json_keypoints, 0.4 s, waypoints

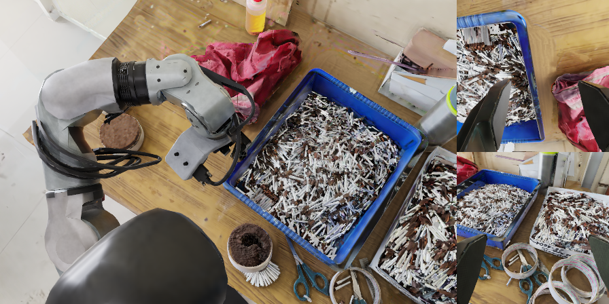R 176 -261 218, 85 45 -26, 46 -89 -1, 82. L 259 136 145, 14 0 -99, 3 100 0, 57. Camera 102 -44 756, 23 26 -94, 71 -70 -2
{"right": {"points": [73.5, -315.2, 249.0, 152.3, -216.1, 217.9, 199.6, -306.3, 217.2]}, "left": {"points": [243.0, 136.2, 263.5, 260.4, 174.4, 144.6, 258.3, 97.4, 144.5]}}

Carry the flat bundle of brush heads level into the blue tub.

{"right": {"points": [73.5, -315.1, 249.1, 152.3, -216.1, 217.9, 199.6, -306.3, 217.4]}, "left": {"points": [242.4, 136.8, 260.2, 257.9, 176.1, 141.2, 255.4, 97.7, 140.8]}}
